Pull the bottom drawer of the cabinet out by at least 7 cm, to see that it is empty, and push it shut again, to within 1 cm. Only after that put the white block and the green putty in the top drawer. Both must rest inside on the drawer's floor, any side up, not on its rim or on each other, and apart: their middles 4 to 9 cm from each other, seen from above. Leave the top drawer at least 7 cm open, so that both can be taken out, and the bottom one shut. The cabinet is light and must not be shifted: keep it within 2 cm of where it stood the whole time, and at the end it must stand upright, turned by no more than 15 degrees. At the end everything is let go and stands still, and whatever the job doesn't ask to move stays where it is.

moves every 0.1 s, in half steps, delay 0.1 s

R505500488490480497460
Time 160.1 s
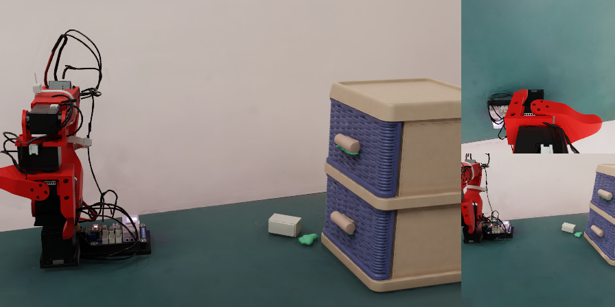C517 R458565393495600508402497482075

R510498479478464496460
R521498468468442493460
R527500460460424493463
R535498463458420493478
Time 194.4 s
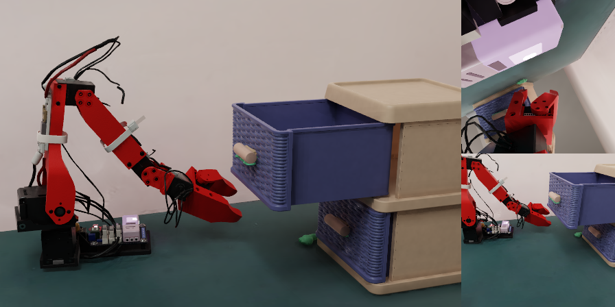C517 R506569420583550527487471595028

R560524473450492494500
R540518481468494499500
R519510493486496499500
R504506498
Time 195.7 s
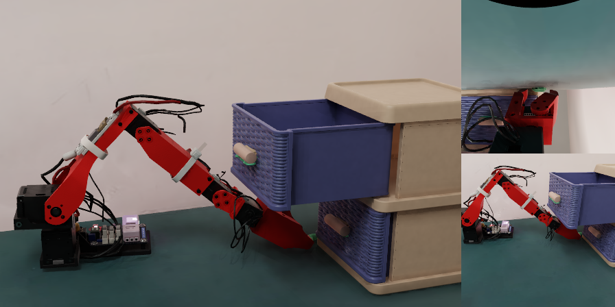C517 R521575419583553518480498598028

R497508514498494500500
R497506508
R498502506498496502472
R498504506500496502472
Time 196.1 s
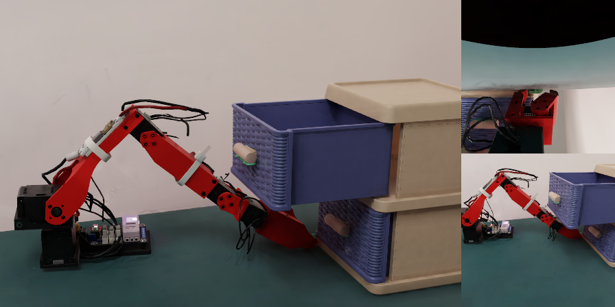C517 R522575419584551519479498598020

R498502506500498502479
R498504506500496502484
R498502506500498502484
R498502504500498502484
R496492504
R494482504
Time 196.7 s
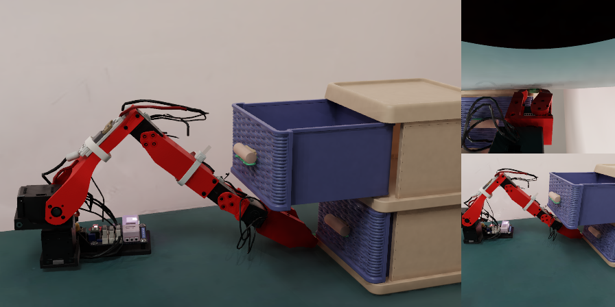C517 R521575420583552520477498597017

R480478500
R470476494500500498490
R478478494
R488482495
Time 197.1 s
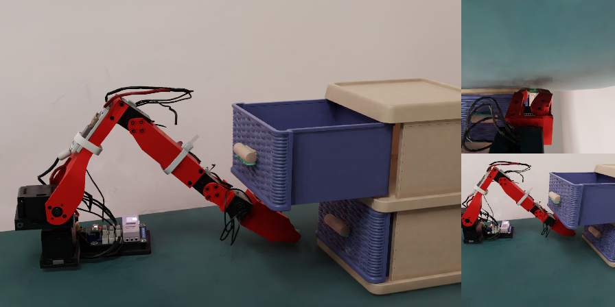C517 R516574420580556521476498597017

R490484497
R492486497500500496490
R498488496
R502490498
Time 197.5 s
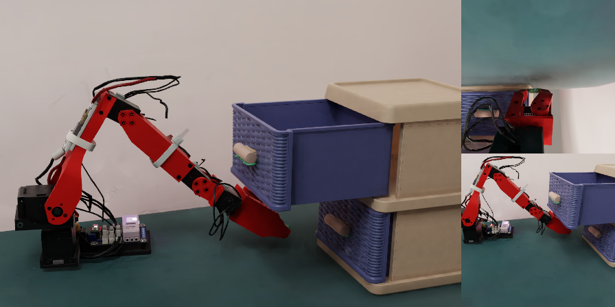C517 R514572419580556522475498597017

R502492498
R502492496
R502492496
R502494498
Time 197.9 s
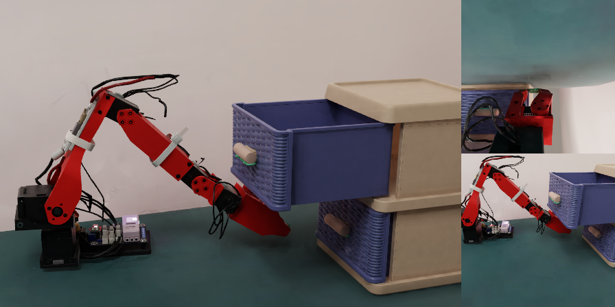C517 R514572420580555522475498597017

R502496498
hold
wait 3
R485494509500494498490
R470488518502488496490
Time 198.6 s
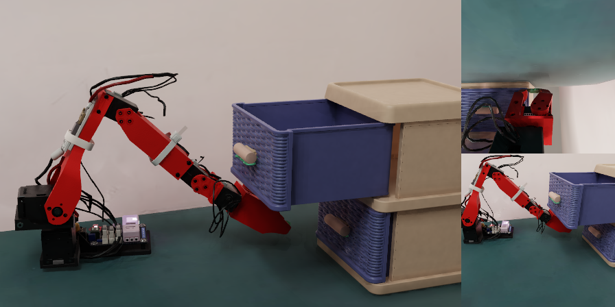C517 R513571420581554523473498596017

R447472534503474492490
R430460546503462490490
R447438534503470490490
R468420518503480488490
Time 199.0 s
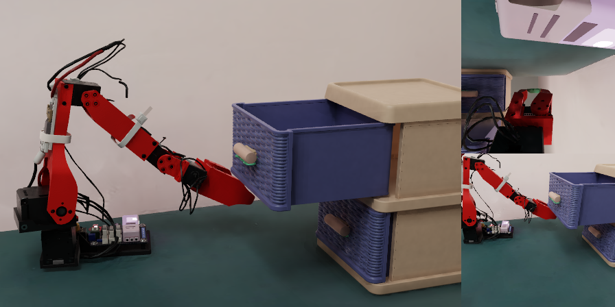C517 R502563427576551539455499589017

R485408509503488484490
R494404502503494484490
R498408500503496486490
R498412502503496488490
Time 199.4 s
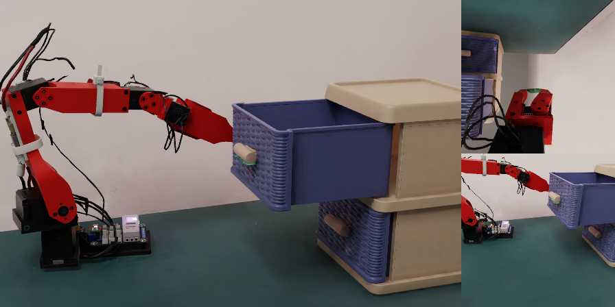C517 R500545427578545544450502586017

R505422492503502488490
R511434485501510488490
R529456464496526494490
R545472443494540496490
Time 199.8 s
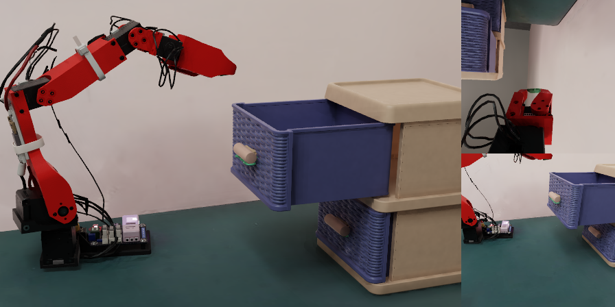C517 R502528422586536536459507591017

R556494426494550498490
R565514415494554502490
R565526419493546507490
R560526427496538506490
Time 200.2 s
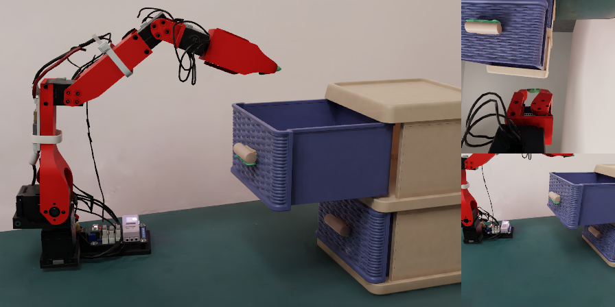C517 R514529408593537505490511599017

R543542469498516520490
R527560508501496536490
R515548515500492528490
R507534511500494520490
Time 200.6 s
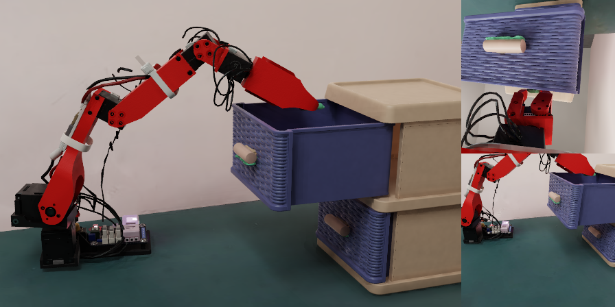C517 R520538404586551499495511599017

R499530510500496522490
R497534512500494526490
R495530512500494524490
R495528510500496522490
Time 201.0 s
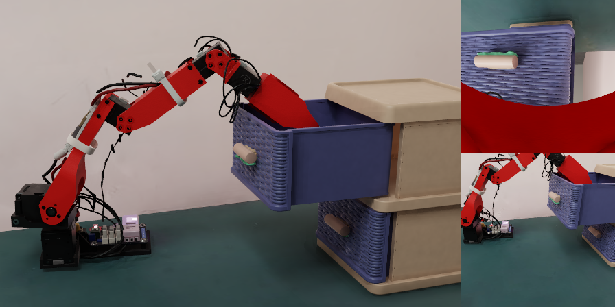C517 R519544406577564501490510599017

R498516506501498514490
R500510504502498506490
R502506504500498502514
R500504504500498502508
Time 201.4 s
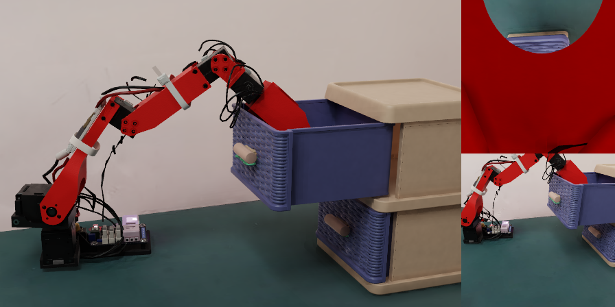C517 R519546406573568502489509599020

R502504502500500502506
R500504502
hold
hold
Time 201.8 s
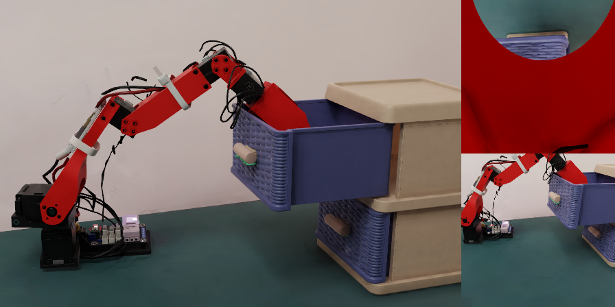C517 R519545406574567502489509599024

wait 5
R505486490501506488500
R510470479500510474500
R508466481498510472500
R503468484500508476500
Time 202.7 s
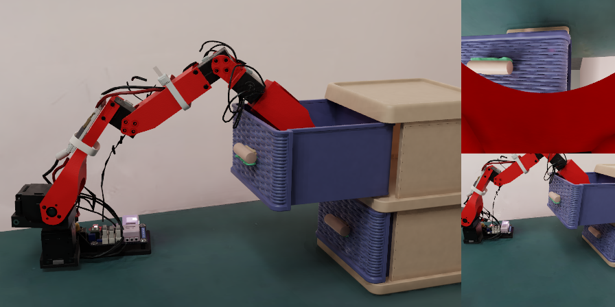C517 R521542405581559501491510599024

R495456484500508470500
R489444481501510464500
R475454486510514473510
R469476491521514486510
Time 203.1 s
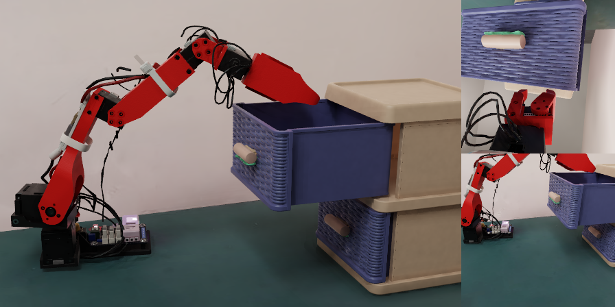C517 R518533403591541498500506600028

R456486494533518493508
R446492496543522495500
R434492497552526496500
R426492496560530497500
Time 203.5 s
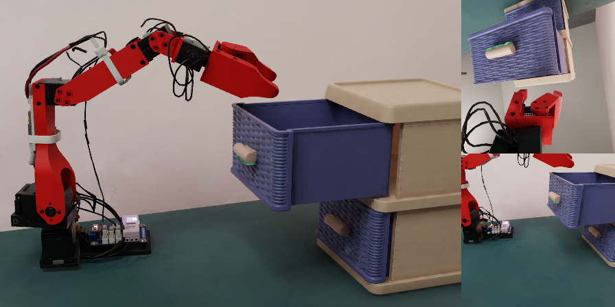C517 R508531403591541497513476596033

R440492497546524496500
R456496498532516497500
R476498496516510499500
R492498497
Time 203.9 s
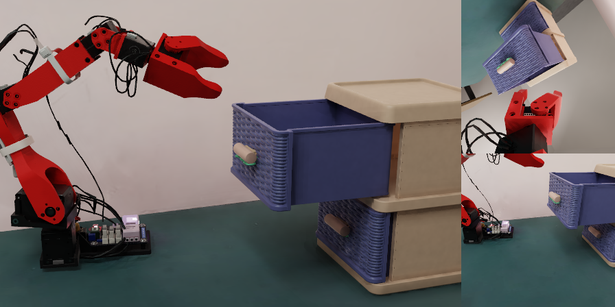C517 R498530403592539497523452584033

hold
R498500496
R498498496
R498498496
hold
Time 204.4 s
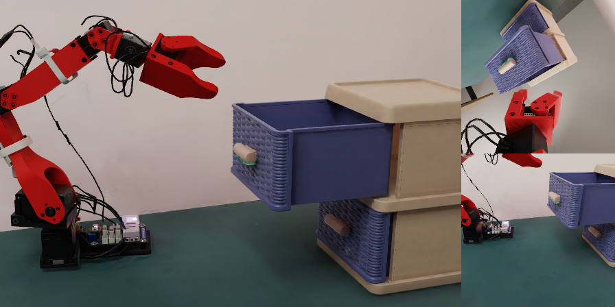C517 R498530403592539496524452584033

hold
hold
hold
hold
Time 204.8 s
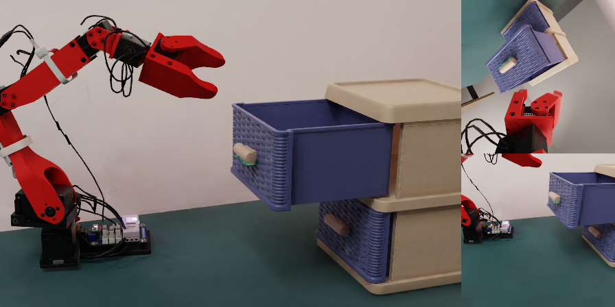C517 R498530402592539496525452584033

hold
hold
hold
hold
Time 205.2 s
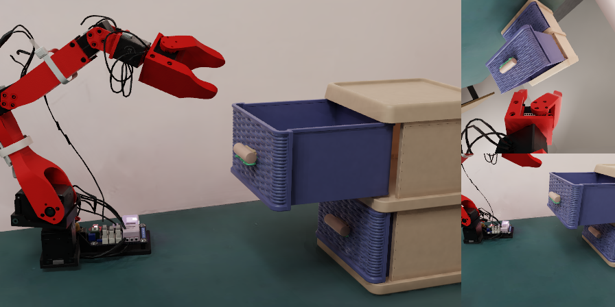C517 R498530402592540496525452584033

hold
hold
hold
hold
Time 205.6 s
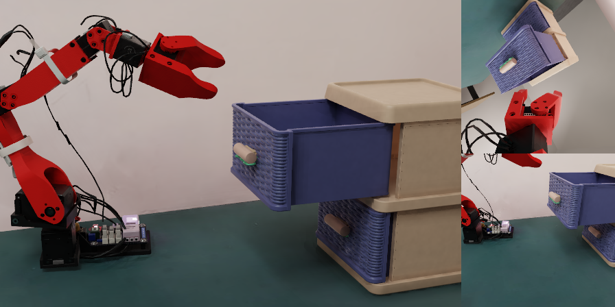C517 R498530402592540496525452584033

hold
hold
hold
hold
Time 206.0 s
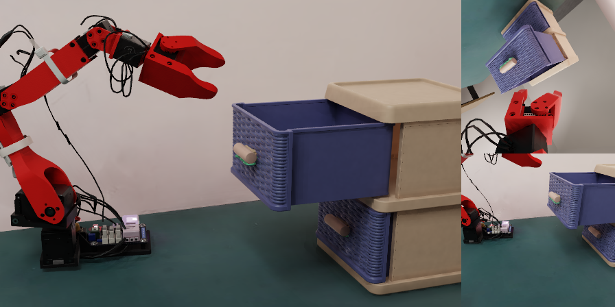C517 R498530402592540496525452584033

done
